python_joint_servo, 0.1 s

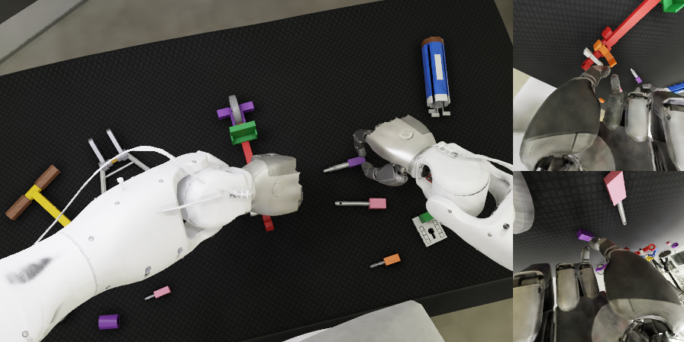R joints 26 -56 45 102 -119 14 -16, 443 -195 44, 9 23 -97, -100 5 -8, 9, tips -38 -88 192, -37 -103 192, -20 -77 100, 0 -78 94, 18 -84 82. L joints 103 -27 -37 93 -128 -15 17, 409 -11 103, 26 -8 -96, 7 -99 10, 9, tips -39 87 190, -39 103 189, -22 77 101, -3 78 96, 16 84 85. Camera 239 62 940, 25 -6 -97, -24 -97 0
right.servo_j([0.454, -0.976, 0.779, 1.784, -2.073, 0.238, -0.286])
right.gripper.move(0.009)
right.move_thumb(-0.038, -0.088, 0.192)
right.move_index(-0.037, -0.103, 0.192)
right.move_middle(-0.020, -0.077, 0.100)
right.move_ring(0.000, -0.078, 0.094)
right.move_little(0.018, -0.084, 0.082)
left.servo_j([1.797, -0.463, -0.645, 1.626, -2.230, -0.263, 0.292])
left.gripper.move(0.009)
left.move_thumb(-0.039, 0.087, 0.190)
left.move_index(-0.039, 0.103, 0.189)
left.move_middle(-0.022, 0.077, 0.101)
left.move_ring(-0.003, 0.078, 0.096)
left.move_little(0.016, 0.084, 0.085)

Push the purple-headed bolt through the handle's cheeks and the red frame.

right.servo_j([0.454, -0.975, 0.786, 1.779, -2.113, 0.255, -0.289])
right.gripper.move(0.010)
left.gripper.move(0.010)
